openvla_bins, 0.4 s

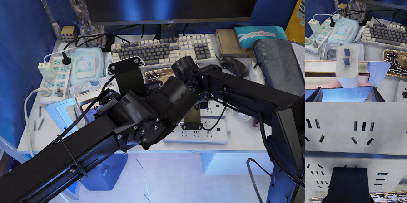R 119 7 783, 2 23 97, -100 0 2, 40. L -64 -23 537, -35 -40 85, 92 -32 23, 53. Camera 718, -1 -57 -82

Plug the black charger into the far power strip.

128 128 128 128 129 128 177 128 128 128 128 128 128 157
